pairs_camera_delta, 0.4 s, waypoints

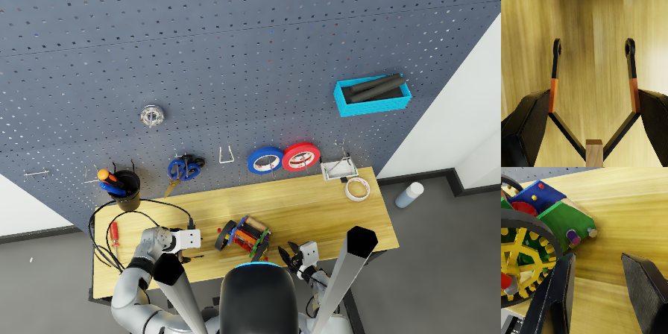R 107 243 1082, -55 -54 64, 83 -26 49, 35. L -186 244 1068, 37 34 87, 11 91 -40, 64. Camera 1128, 1 -43 -90

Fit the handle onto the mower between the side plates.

R: rotation rx=-0.1 ry=+0.0 rz=+0.0 grip=+1 | L: position x=+18 y=-19 z=-51 rotation rx=+1.3 ry=+0.7 rz=+28.8 grip=-14
